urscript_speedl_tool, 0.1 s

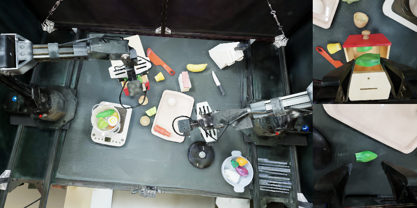R 200 811 144, -1 99 12, -20 -12 97, 62. L -90 723 319, 2 100 1, -96 2 -28, 54. Camera 854, 0 96 27, 100 0 0

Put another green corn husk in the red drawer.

speedl(in_tool([0.004, 0.002, -0.002, 0.00, 0.00, 0.00]), a=5) # right
rq_move(0) # right
speedl(in_tool([0.005, 0.003, 0.004, 0.00, 0.00, 0.00]), a=5) # left
rq_move(78) # left
